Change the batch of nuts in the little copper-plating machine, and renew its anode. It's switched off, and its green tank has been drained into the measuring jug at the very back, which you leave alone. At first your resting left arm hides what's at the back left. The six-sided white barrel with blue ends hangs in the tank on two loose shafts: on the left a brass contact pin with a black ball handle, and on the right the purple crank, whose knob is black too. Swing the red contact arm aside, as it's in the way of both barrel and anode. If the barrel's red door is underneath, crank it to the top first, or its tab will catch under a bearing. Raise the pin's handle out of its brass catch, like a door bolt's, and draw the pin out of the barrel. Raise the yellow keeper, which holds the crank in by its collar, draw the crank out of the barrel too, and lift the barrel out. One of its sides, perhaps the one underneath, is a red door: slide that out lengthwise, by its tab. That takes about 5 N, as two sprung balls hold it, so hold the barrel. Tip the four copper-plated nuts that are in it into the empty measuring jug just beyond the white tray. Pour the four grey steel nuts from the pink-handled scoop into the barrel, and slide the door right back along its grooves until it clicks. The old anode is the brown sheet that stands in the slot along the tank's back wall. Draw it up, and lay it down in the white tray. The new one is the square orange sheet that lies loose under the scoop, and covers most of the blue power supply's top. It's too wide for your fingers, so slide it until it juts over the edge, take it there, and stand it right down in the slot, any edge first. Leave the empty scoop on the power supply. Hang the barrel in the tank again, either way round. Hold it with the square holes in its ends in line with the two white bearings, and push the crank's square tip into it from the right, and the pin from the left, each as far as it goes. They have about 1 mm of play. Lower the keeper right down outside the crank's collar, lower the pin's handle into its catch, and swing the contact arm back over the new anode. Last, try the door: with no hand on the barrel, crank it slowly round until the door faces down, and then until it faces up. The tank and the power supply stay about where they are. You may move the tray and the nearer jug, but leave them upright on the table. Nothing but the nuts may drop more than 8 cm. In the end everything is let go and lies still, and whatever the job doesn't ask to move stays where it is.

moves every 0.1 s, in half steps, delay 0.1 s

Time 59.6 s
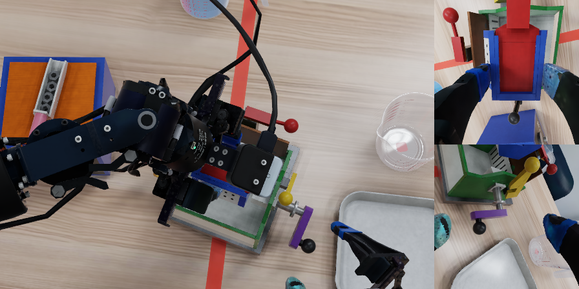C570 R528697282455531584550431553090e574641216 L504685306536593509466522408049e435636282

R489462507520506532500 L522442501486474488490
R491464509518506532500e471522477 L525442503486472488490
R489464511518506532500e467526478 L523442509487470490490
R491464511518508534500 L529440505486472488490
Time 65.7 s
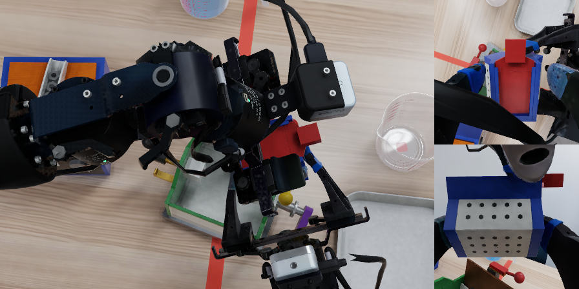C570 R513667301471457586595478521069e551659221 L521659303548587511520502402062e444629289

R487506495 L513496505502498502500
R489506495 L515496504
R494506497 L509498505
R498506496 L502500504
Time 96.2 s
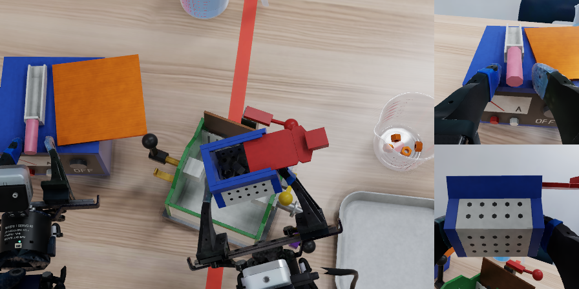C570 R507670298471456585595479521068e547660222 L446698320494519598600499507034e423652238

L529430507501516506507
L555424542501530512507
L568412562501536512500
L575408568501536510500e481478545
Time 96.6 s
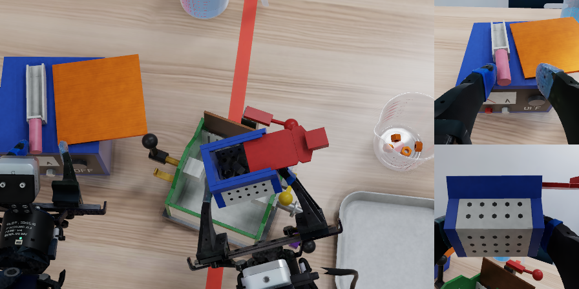C570 R507670298471456585595479521068e547660222 L454692320506532594600504492040e417646241

L578398565503536510500e487480544
L580396559503534508500
L583390552503536506500
L584388546501536506500
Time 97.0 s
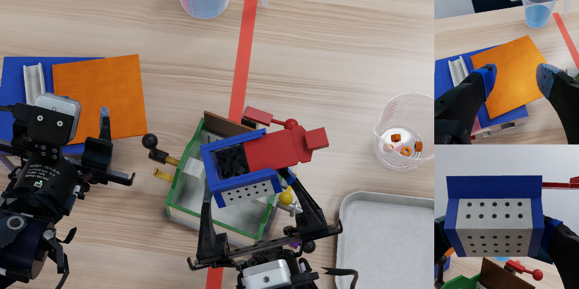C570 R507670298471456585595479521068e547660222 L469682327525546585595507468040e415642250

L585384538503534506500
L586384530503534506500
L587388520503534506500
L588388514502534504500e534494564
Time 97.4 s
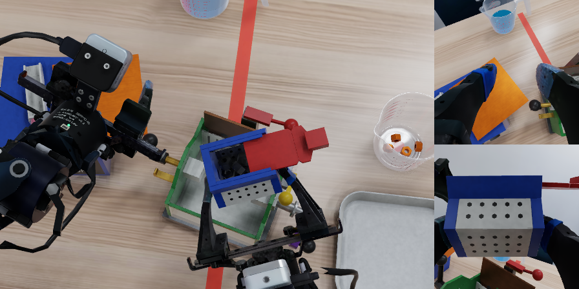C570 R507670298471456585595479521068e547660222 L483669329538559571584509447040e417639262

L587394504502536504500e538492564
L584398498502534504500
L579410488503532506500
L575418485502530504500
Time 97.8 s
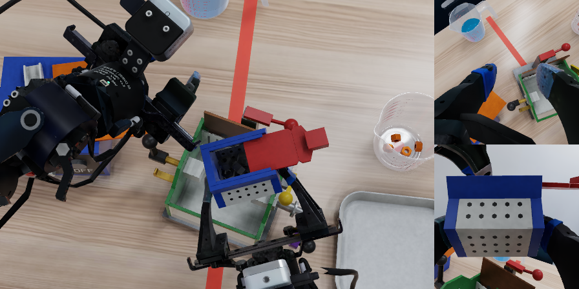C570 R507670298471456585595479521068e547660222 L497657324548569554570508429040e424637273

L553436492506522501500
L553444488506522503500
L559452473501528508500
L550452484506522501500
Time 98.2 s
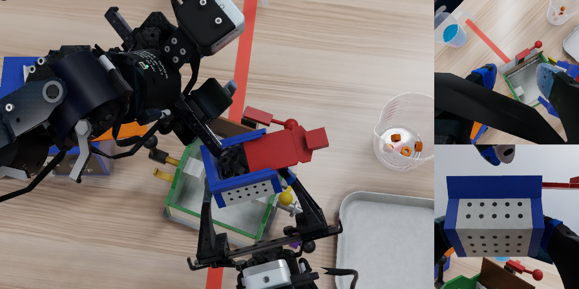C570 R507670298471456585595479521068e547660222 L505652318550577540556506418040e431634281

L548460482506522501500
L552472467501528508500
L562478462501530508500e539458536
L557482471503526506500e532454532
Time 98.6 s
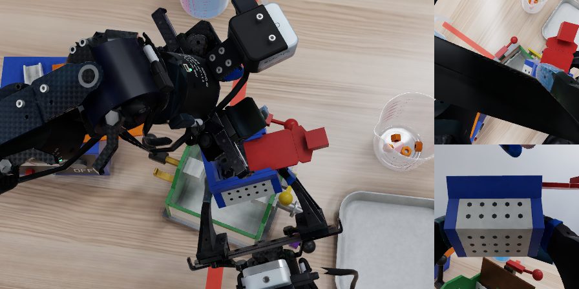C570 R507670298471456585595479521068e547660222 L513651310549584525541504409040e438630286

L542484483505520505500
L539484491506516499500
L536488494506516497500
L530490496504512498500e513476510
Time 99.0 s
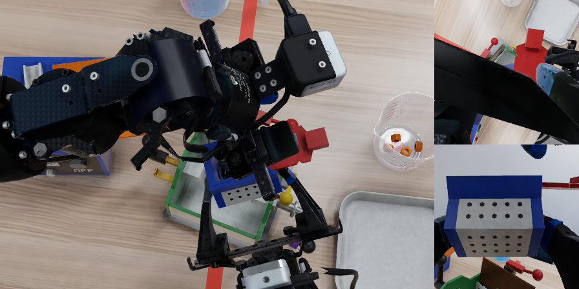C570 R507670298471456585595479521068e547660222 L518653305546587517530503405040e443626290

L526488499506510497500e509474511
L525484505507508495500
L527484503507508493500
L526488501507508495500
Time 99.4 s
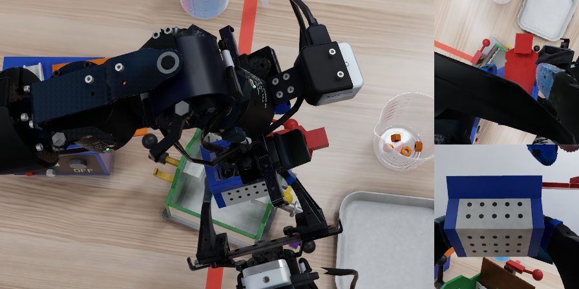C570 R507670298471456585595479521068e547660222 L520655304544589512526500403040e445624291

L526488499505510495500
L522484501507508493500
L517482506509504493500
L513482508509502493500
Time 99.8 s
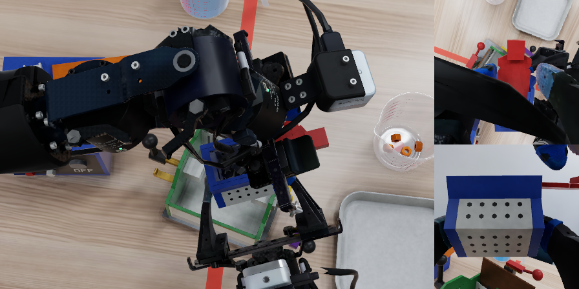C570 R507670298471456585595479521068e547660222 L522656303543590509523499403040e447624291

L513480508509502493500
L513480508509502493500
L513480508509502493500
L509486507507502493500
L506492503503502496500
